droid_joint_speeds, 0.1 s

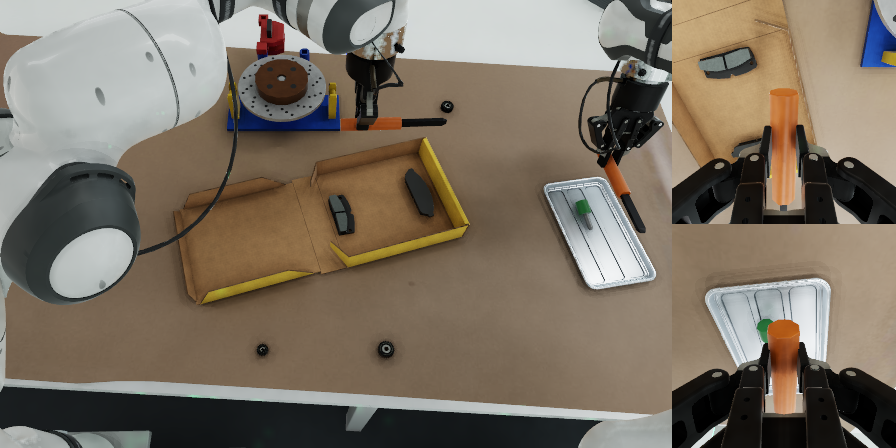R joints -17 28 9 -89 -8 95 -11, 572 -523 105, -38 -3 -92, 10 -99 -1, 22. L joints -32 34 -14 -68 9 102 -137, 570 -40 182, -1 1 -100, 100 7 -1, 22. Camera -9 7 837, 49 -1 -87, 4 -100 4

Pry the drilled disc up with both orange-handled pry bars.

[-0.04, 0.05, 0.00, -0.14, -0.08, 0.19, -0.16, 1.00, 0.00, 0.03, -0.02, 0.05, 0.05, -0.06, -0.03, 1.00]
